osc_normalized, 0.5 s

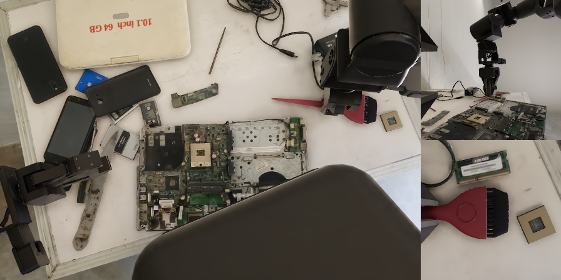R 271 -287 22, -4 -5 -100, -88 48 2, 17. L 301 161 136, 0 -100 0, -1 0 -100, 48. Camera 153 19 758, 18 -7 -98, -37 -93 0

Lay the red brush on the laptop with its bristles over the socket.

[0.003, 0.082, 0.301, 0.005, -0.002, -0.503, 0.93, 0.000, 0.000, 0.000, 0.000, 0.000, 0.000, 0.10]
